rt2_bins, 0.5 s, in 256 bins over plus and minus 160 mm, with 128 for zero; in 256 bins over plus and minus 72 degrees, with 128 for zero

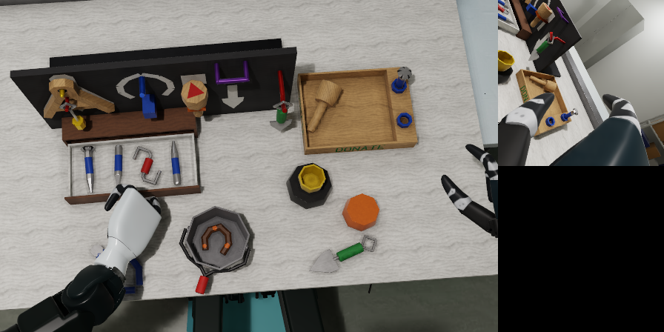R 443 -318 259, 76 63 -14, 48 -40 78, 58, tips -5 53 202, 1 123 199, -12 80 139, -35 88 135, -57 99 133. L 455 222 43, 47 25 -85, 71 -68 19, 23, tips -16 85 185, -7 162 173, 5 111 123, 28 117 119, 51 127 115. Camera 150 28 1231, 30 -2 -95, -6 -100 0

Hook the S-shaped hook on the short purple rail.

0 128 128 128 128 128 128 89 128 128 128 128 128 128 128 128 128 128 128 128 128 128 128 125 127 138 128 128 128 165 128 126 127 128 129 128 128 128 128 128 128 128 128 128 128
